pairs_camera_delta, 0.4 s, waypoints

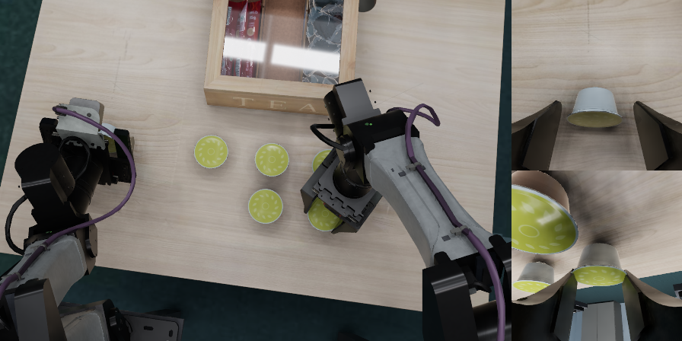R 106 68 915, -11 33 94, 79 60 -12, 47. L -242 -53 952, 13 -75 65, 99 15 -3, 78. Camera 950, 0 -20 -98

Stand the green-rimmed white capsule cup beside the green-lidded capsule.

R: position x=+0 y=+1 z=+0 rotation rx=-0.1 ry=+0.0 rz=+0.0 grip=+30 | L: position x=-1 y=+4 z=+0 rotation rx=-0.1 ry=+0.1 rz=+0.3 grip=+1
